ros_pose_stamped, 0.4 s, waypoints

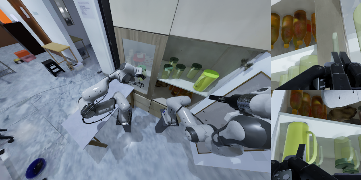R -164 -380 661, 62 -16 -76, 26 97 0, 89. L 252 51 472, 39 -60 -69, 86 50 5, 7. Camera -454 136 1104, 63 2 -78, 2 -100 -1
right_pose: {position: {x: -0.1636, y: -0.3797, z: 0.6609}, orientation: {x: 0.121, y: 0.931, z: -0.044, w: 0.341}}
right_gripper: {position: 0.0888}
left_pose: {position: {x: 0.2517, y: 0.0509, z: 0.4715}, orientation: {x: 0.469, y: 0.792, z: -0.174, w: 0.350}}
left_gripper: {position: 0.0071}

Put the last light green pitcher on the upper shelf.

right_pose: {position: {x: -0.1638, y: -0.3797, z: 0.6609}, orientation: {x: 0.121, y: 0.931, z: -0.044, w: 0.341}}
left_pose: {position: {x: 0.1488, y: -0.0957, z: 0.5057}, orientation: {x: 0.551, y: 0.746, z: -0.195, w: 0.319}}
left_gripper: {position: 0.0000}
